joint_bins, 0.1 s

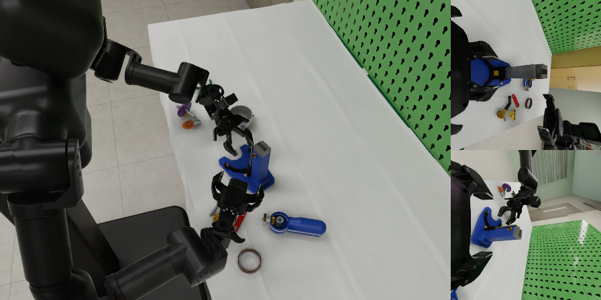R joints 10 -31 13 -106 -27 12 39, 427 -102 166, 49 85 -20, 84 -52 -14, 105. L joints -14 33 -35 -92 15 18 -39, 476 54 90, 35 -80 -49, -92 -39 -2, 59. Camera 242 -662 1050, 14 60 -79, 97 -23 0

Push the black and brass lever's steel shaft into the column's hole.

126 123 131 125 134 130 129 156 141 135 135 114 133 130 135 147
